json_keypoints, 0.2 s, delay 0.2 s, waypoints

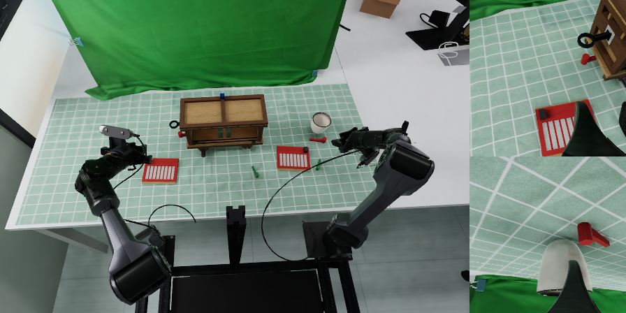R 361 -386 79, 51 39 -76, -61 79 0, 41. L 263 317 239, 73 -18 -66, -25 -97 0, 30. Camera -170 45 951, 48 -3 -88, -5 -100 1
{"right": {"points": [299.6, -433.2, 170.4, 379.8, -410.7, 78.7, 342.6, -362.2, 78.4]}, "left": {"points": [175.1, 339.2, 318.2, 256.6, 293.0, 239.3, 268.8, 341.1, 239.3]}}

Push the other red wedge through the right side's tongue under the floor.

{"right": {"points": [301.5, -432.3, 168.7, 381.4, -409.6, 76.7, 343.6, -360.4, 76.9]}, "left": {"points": [175.1, 337.5, 319.4, 256.2, 291.9, 239.4, 268.8, 341.4, 240.2]}}
